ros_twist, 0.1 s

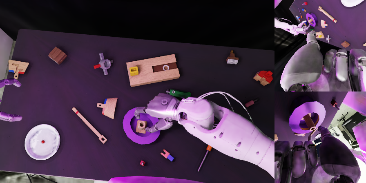R 350 37 100, -33 38 -87, -75 -67 0, 40, tips -49 -72 200, -47 -123 201, -24 -78 97, -4 -79 90, 16 -86 80. L 341 427 260, -4 -54 -84, 89 36 -28, 98, tips -58 48 196, -61 164 193, -24 82 99, -5 83 92, 16 87 82. Camera 238 50 953, 26 3 -97, 11 -99 0

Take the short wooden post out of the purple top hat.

right_twist: {linear: {x: -0.007, y: 0.009, z: -0.061}, angular: {x: 0.00, y: 0.00, z: 0.00}}
right_gripper: {position: 0.040}
right_thumb: {thumb_x: 0.000, thumb_y: 0.000, thumb_z: 0.000}
right_index: {index_x: 0.000, index_y: 0.000, index_z: 0.000}
right_middle: {middle_x: 0.000, middle_y: 0.000, middle_z: 0.000}
right_ring: {ring_x: 0.000, ring_y: 0.000, ring_z: 0.000}
right_little: {little_x: 0.000, little_y: 0.000, little_z: 0.000}
left_twist: {linear: {x: 0.000, y: 0.000, z: 0.000}, angular: {x: 0.00, y: 0.00, z: 0.00}}
left_gripper: {position: 0.098}
left_thumb: {thumb_x: 0.000, thumb_y: 0.000, thumb_z: 0.000}
left_index: {index_x: 0.000, index_y: 0.000, index_z: 0.000}
left_middle: {middle_x: 0.000, middle_y: 0.000, middle_z: 0.000}
left_ring: {ring_x: 0.000, ring_y: 0.000, ring_z: 0.000}
left_little: {little_x: 0.000, little_y: 0.000, little_z: 0.000}
